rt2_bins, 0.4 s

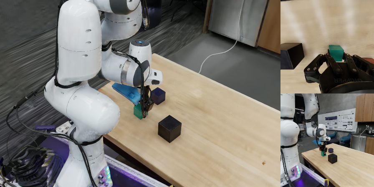R 360 4 25, 0 0 -100, 29 96 0, 45. Camera -515 -486 969, 67 37 -64, 49 -87 0

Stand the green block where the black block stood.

0 129 129 139 128 128 128 11
